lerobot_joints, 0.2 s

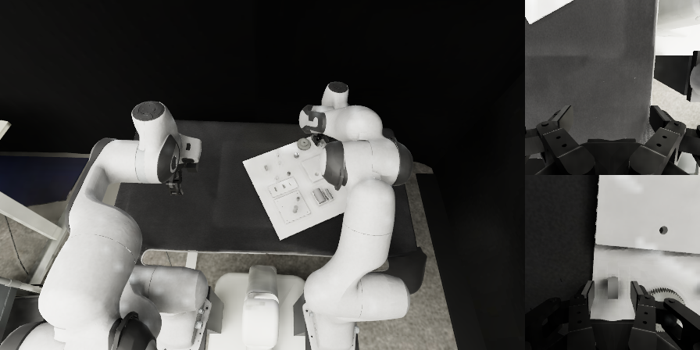R joints -2 44 1 -94 -1 138 104, 685 -264 41, 0 0 -100, -51 86 0, 42. L joints 0 -41 -1 -154 -1 113 45, 329 243 318, 1 0 -100, -100 0 -1, 85. Camera -122 -15 1177, 48 1 -88, 3 -100 1
{"right_j1.pos": -1.8, "right_j2.pos": 43.7, "right_j3.pos": 0.8, "right_j4.pos": -94.3, "right_j5.pos": -1.1, "right_j6.pos": 137.9, "right_j7.pos": 104.1, "right_grip.pos": 49, "left_j1.pos": -0.4, "left_j2.pos": -41.5, "left_j3.pos": -0.7, "left_j4.pos": -154.2, "left_j5.pos": -0.7, "left_j6.pos": 113.4, "left_j7.pos": 44.6, "left_grip.pos": 100}

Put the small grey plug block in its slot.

{"right_j1.pos": -1.8, "right_j2.pos": 43.7, "right_j3.pos": 0.8, "right_j4.pos": -94.3, "right_j5.pos": -1.1, "right_j6.pos": 137.9, "right_j7.pos": 104.1, "right_grip.pos": 2, "left_j1.pos": -0.4, "left_j2.pos": -41.5, "left_j3.pos": -0.7, "left_j4.pos": -154.2, "left_j5.pos": -0.7, "left_j6.pos": 113.4, "left_j7.pos": 44.6, "left_grip.pos": 100}
